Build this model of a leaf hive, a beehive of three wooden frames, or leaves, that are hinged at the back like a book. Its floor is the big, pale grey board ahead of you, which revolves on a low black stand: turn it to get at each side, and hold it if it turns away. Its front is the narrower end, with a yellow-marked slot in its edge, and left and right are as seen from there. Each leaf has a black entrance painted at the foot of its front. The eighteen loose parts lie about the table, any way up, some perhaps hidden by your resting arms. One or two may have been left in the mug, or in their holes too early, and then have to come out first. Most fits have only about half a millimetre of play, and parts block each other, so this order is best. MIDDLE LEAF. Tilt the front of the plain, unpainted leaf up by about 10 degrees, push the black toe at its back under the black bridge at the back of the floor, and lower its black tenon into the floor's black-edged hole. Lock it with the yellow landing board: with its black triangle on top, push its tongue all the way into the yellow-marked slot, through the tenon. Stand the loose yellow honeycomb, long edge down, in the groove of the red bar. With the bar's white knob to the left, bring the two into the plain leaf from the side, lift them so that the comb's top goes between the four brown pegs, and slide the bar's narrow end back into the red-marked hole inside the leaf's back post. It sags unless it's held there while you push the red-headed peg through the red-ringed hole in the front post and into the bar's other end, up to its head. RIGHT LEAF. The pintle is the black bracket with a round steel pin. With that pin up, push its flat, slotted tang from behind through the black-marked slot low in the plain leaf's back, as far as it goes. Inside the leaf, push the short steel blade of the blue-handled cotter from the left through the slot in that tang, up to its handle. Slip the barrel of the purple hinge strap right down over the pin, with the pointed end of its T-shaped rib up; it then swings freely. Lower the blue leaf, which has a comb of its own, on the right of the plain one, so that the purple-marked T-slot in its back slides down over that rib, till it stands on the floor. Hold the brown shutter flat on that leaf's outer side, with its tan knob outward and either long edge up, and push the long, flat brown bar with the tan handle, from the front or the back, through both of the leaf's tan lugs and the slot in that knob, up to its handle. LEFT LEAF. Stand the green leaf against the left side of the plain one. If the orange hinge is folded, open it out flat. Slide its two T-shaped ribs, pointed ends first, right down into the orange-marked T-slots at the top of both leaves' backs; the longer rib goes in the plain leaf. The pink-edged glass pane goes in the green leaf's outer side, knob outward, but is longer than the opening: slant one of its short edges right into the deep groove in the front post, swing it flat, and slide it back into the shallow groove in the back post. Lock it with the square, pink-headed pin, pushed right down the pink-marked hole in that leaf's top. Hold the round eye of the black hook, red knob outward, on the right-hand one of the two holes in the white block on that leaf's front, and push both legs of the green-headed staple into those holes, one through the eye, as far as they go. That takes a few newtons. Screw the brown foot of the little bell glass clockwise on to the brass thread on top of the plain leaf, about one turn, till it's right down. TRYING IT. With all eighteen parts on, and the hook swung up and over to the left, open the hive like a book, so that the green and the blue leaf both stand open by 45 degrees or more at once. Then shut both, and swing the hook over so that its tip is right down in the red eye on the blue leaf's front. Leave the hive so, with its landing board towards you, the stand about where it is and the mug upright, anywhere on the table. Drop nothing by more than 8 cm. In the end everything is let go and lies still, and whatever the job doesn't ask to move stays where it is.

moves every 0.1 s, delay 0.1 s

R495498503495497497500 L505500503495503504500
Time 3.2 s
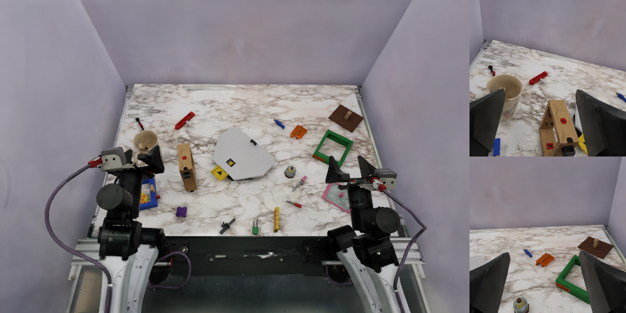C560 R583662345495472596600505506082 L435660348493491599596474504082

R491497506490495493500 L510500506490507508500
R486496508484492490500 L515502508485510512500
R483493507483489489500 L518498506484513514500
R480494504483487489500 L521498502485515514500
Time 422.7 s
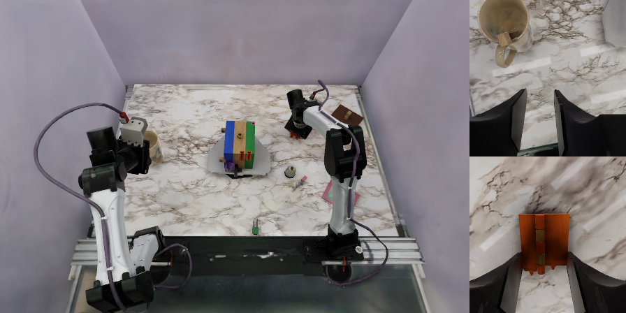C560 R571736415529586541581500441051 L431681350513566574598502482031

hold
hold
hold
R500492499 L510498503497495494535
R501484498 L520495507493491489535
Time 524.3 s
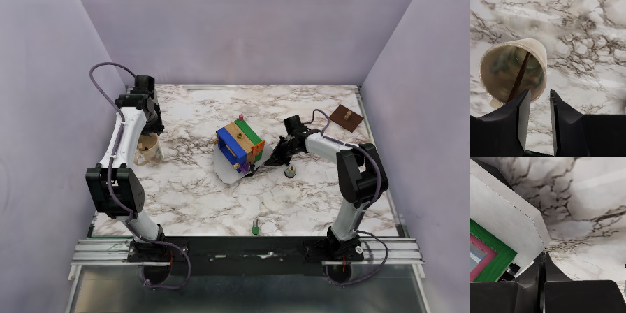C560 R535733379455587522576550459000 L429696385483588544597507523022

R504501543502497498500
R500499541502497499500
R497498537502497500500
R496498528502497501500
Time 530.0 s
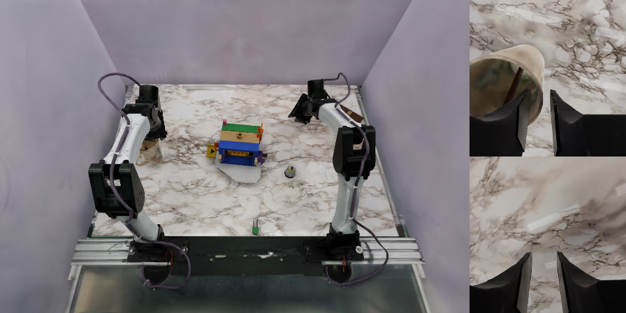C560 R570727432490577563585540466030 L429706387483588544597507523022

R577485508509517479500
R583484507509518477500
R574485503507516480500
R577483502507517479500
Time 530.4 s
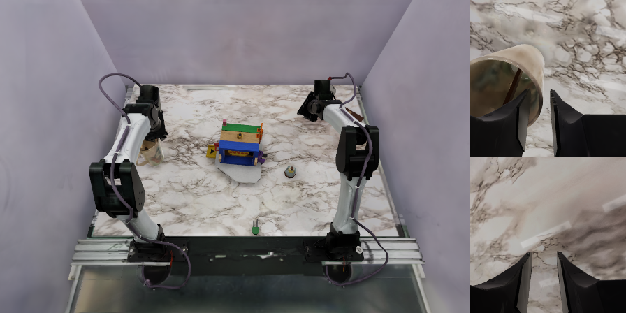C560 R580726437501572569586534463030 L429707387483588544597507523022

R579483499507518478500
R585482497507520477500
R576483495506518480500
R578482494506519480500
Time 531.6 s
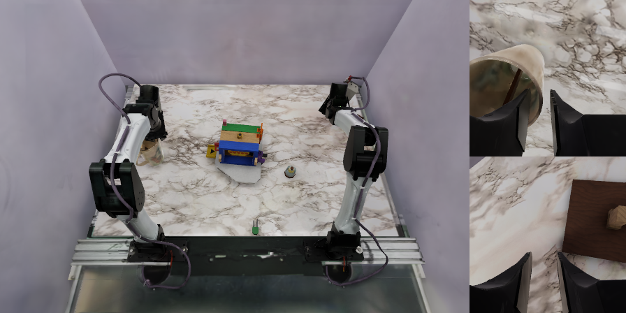C560 R608725440533558574585516450030 L429707387483588544597507523022

R557492475499517484500
R555488478499516484500
R552488478499516485500
R551489477499515486500
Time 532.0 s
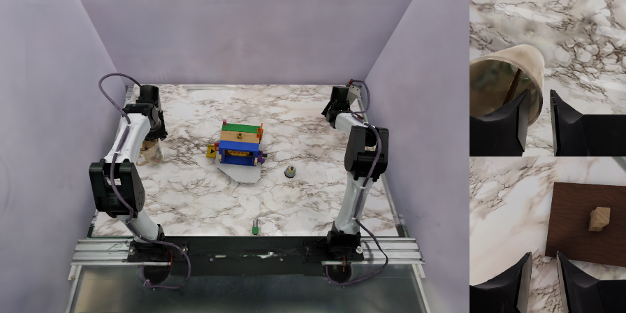C560 R612727438539556573584511447030 L429707387483588544597507523022

R551491476498515487500
R551492475498515487500
R548490477498515487500
R545490477498515488500
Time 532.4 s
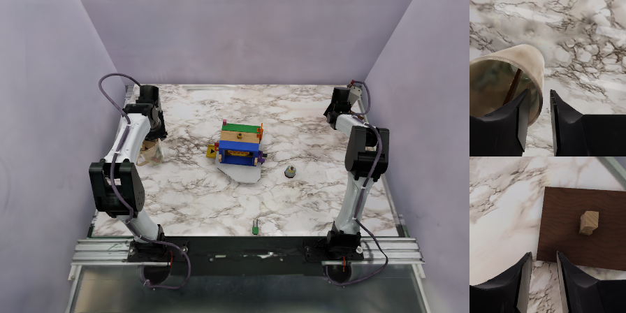C560 R615727438543554573583508445030 L429707387483588544597507523022

R542490478498514489500
R540490478498513490500
R539491478498513491500
R539491478497513491500
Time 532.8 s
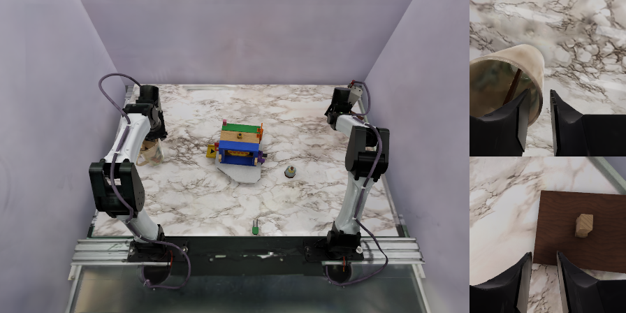C560 R616727437544553572583507444030 L429707387483588544597507523022

R536490480498513492500
R529488486499511493500
R517491490499508495500
R507497494499504496500
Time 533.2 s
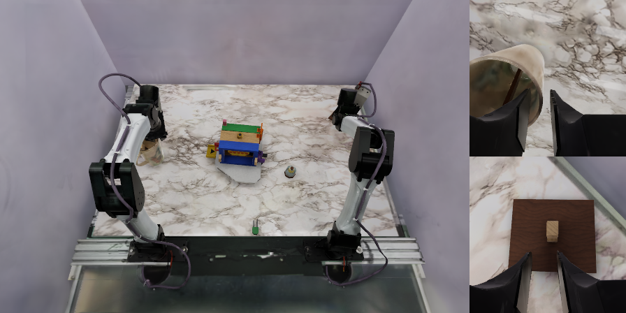C560 R625724433553550568578502437030 L429707387483588544597507523022

R502503496498502498500
R500506497
R499504500
R499503500
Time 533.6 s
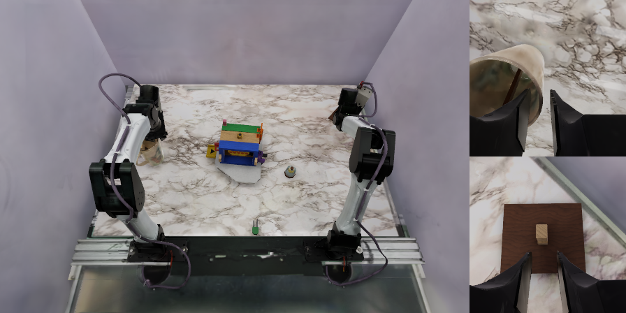C560 R626724432556550566576499435030 L429707387483588544597507523022

R498504501
R499504501
R499504501
R499503501
R499503501
R499503501
R499503501
R499503501
R499502501
R499502501
R499502501
R499502501
R499502501 L500500500500500500478
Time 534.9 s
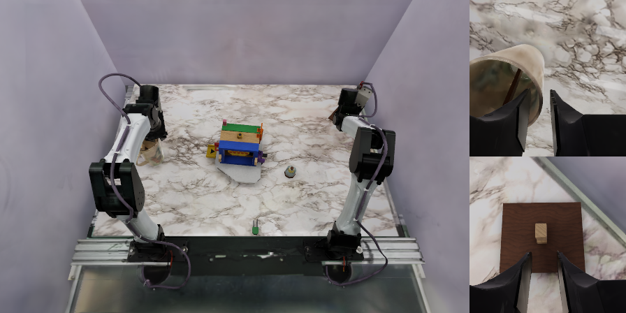C560 R626724432556550566576499435030 L429707387483588544597507523022

R499502501 L500499500500500500478
L500500500500500500487
L500500499499500500495
L500500499500500500495
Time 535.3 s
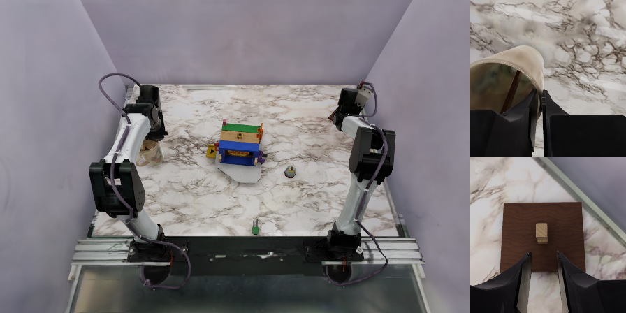C560 R626724432556550566577499436030 L429707387484588544597507523005

L500500499500500500495
hold
hold
hold
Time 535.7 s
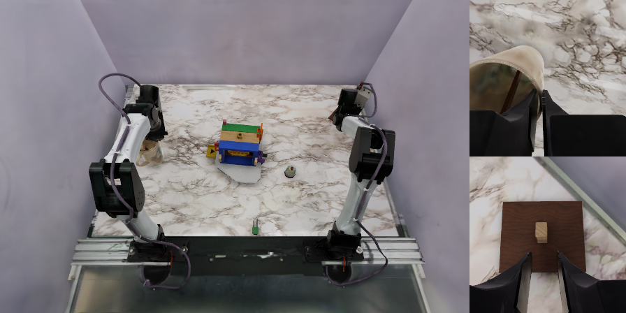C560 R626725432556551566576499436030 L429707387484588544597507523005

R500498501
R500498501
R500498501
R500498501
R500498501
R500498501
R500498501
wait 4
R502502504 L500496499
R504505507 L500492500
R506507510500501500500 L504489504499501500495
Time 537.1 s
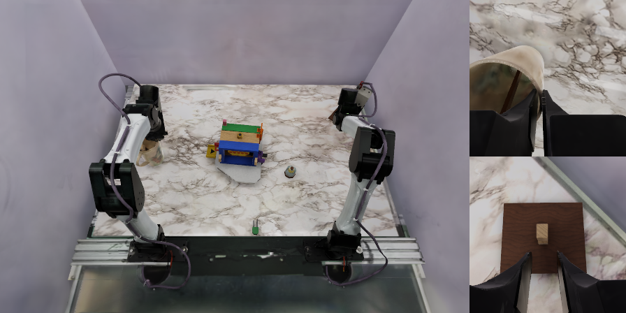C560 R626724433556550566577500436030 L429707387484588544597506523005

R508511510 L509486509499503500495
R509511509 L514484516500505500495
R509510507 L518483525501507500495
R510508506 L523482534503508500495
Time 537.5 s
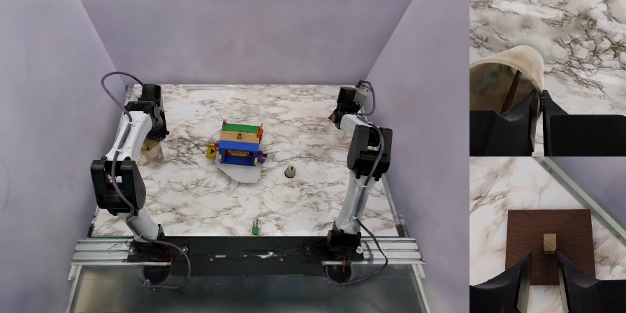C560 R627727437556550566577500436030 L432707387486590540598507520005

R512508505 L526483540505510501495
R513507505 L528483543506511501495
R512508504 L528483544506512501495
R511508504 L527483544506512501495
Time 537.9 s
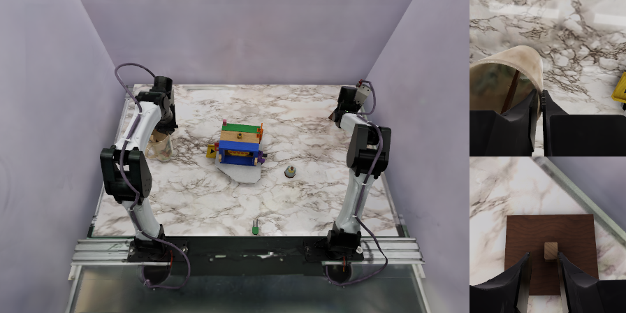C560 R629728439556550566576501435030 L441707396490591541599506511005

R510507504 L526483545506513501495
R508506502 L517483533506510501495
R507505499 L516483530505509501495
R506504497 L515483527505508502495
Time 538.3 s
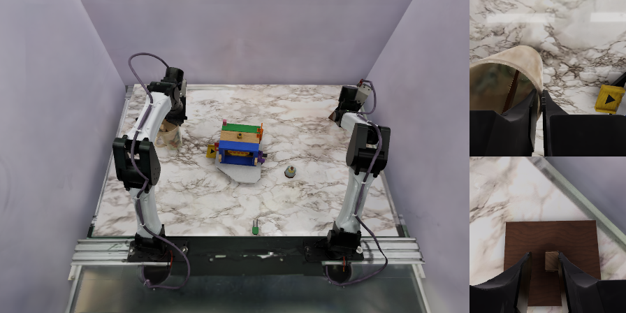C560 R630729441556549567576501435030 L448707405495591542600505501005

R506504497 L515483528505508502495
R505504497 L516484528506508501495
R505504497 L513484523506507501495
R505504497 L510484521506506501495
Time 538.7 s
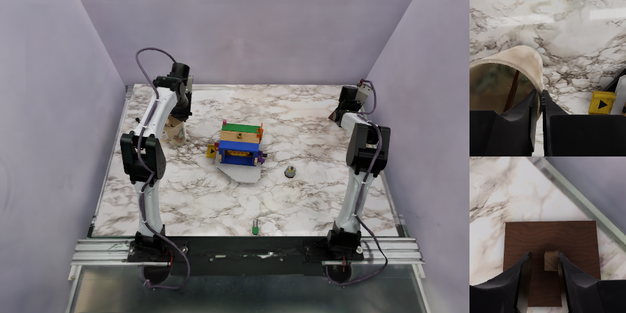C560 R631730441556550567576501435030 L452707411497591542600505496005

R504503498 L507485518506505501495
R502502498 L506486518506505501495
L507487518506505501495
L508488519506505501495
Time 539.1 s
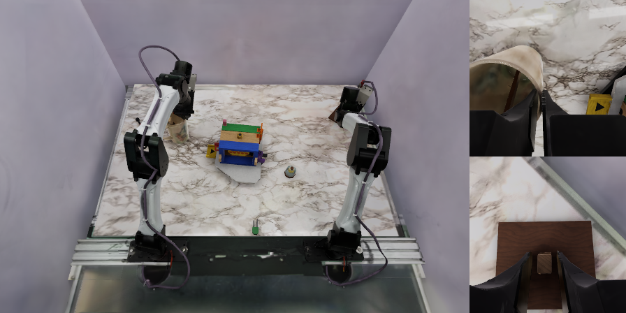C560 R632730440556550566576500435030 L453707413498591542600505493005

L509489519506505501495
L507489517506504501495
L505489514506503501495
L503489512505503501495
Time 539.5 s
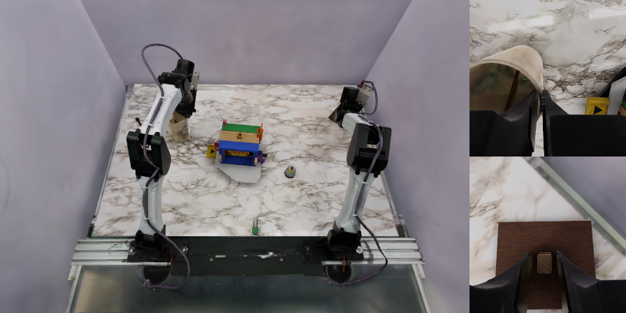C560 R632730440556550566576499435030 L455707415499591542599506491005

L502489512505502501495
L502489512505502501495
L502488512505502501495
L502489511505502500495
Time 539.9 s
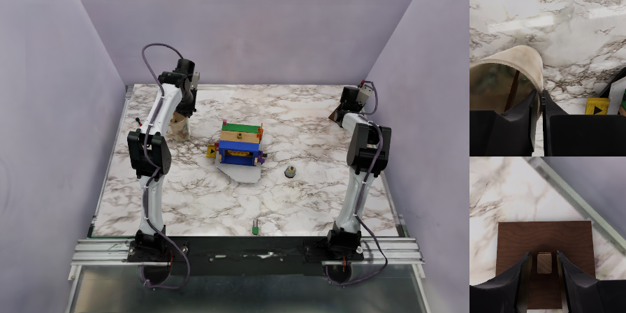C560 R632730440556550566576499435030 L455707416499591542599506490005

L501489508505502500495
L500489505504501500495
L499489504504500500495
L499490504504500500495
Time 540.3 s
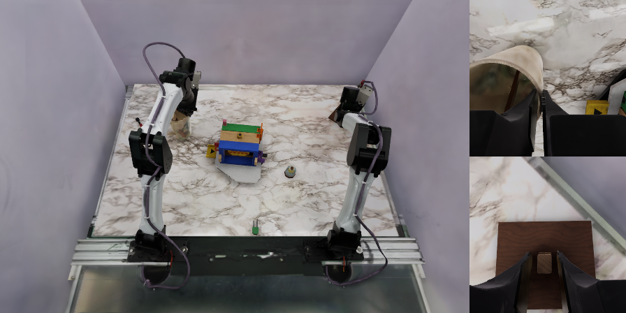C560 R632730440556550566576499435030 L456707417500590543599506488005

L499491504504499500495
L499492503503499500495
L499492503503499500495
L499493502
